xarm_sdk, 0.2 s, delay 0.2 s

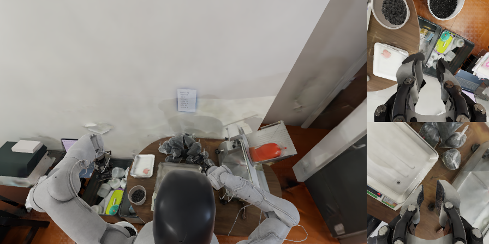R 438 -121 305, 56 22 -80, 62 -75 23, 19. L 349 460 297, -24 -12 -96, -46 89 0, 18. Camera -42 -8 1214, 69 4 -72, 8 -100 2
right.set_servo_cartesian([437.6, -120.7, 305.0, 163.9, -34.0, 48.5])
right.set_gripper_position(134)
left.set_servo_cartesian([348.6, 459.7, 297.4, -179.9, -15.5, -152.7])
left.set_gripper_position(128)

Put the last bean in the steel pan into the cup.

right.set_servo_cartesian([418.0, -79.7, 223.6, 167.7, -18.2, 71.3])
left.set_servo_cartesian([348.7, 459.7, 297.3, -180.0, -15.4, -152.7])
left.set_gripper_position(136)
